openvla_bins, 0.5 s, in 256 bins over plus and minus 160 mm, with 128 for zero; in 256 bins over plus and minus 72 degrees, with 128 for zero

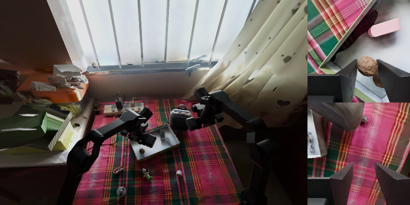R 251 132 866, -4 62 79, 94 -24 23, 35. L -76 216 903, 7 61 79, 90 30 -31, 27. Camera 830, 0 -71 -71

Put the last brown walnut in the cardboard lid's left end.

128 128 128 128 128 128 102 129 135 135 128 128 128 48
